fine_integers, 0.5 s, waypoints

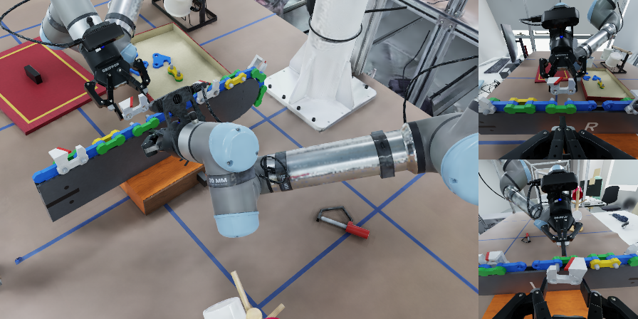R 576 -74 192, 0 81 -58, 99 -6 -9, 64. L 582 13 188, 0 -82 -57, -100 0 0, 0. Camera 936 621 904, -47 -46 -75, -75 66 7
57600,-7400,19249,-17215,-15488,-7956,6391,58212,1334,18811,16440,-16427,8531,0

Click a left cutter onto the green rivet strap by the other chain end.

58033,-7131,18732,-16693,-16180,-8331,2360,58414,1434,18911,16455,-16415,8561,0
